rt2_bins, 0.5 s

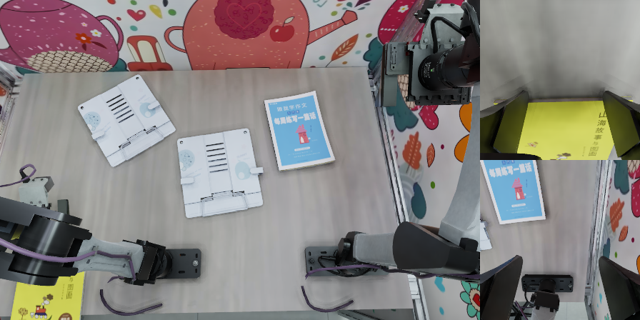R 276 -278 319, 48 1 -88, 1 -100 0, 87. L 76 507 16, 23 -2 -97, 4 -100 3, 87. Camera -23 28 810, 35 0 -94, -2 -100 -1

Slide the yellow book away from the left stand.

0 128 128 128 128 128 128 0 123 131 128 128 129 128 0
